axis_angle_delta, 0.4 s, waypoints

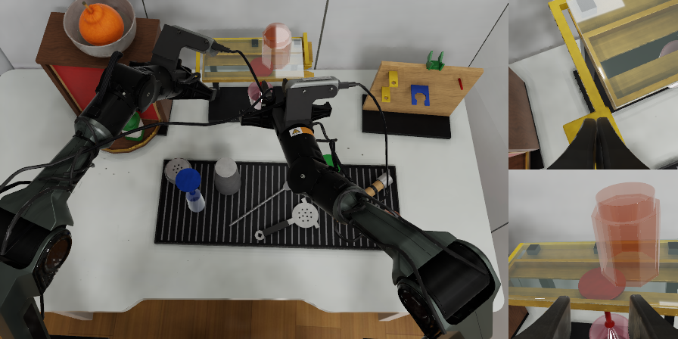R 473 -76 269, 93 24 -29, 20 -97 -15, 33. L 509 92 248, 59 -25 -77, -39 -92 0, 0. Camera -2 -38 1001, 39 0 -92, 0 -100 0

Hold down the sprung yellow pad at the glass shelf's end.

right position: 2.2 2.0 -8.9; rotation: -0.70 0.02 -0.71 12.4; gripper: 3.3
left position: 0.0 0.0 0.0
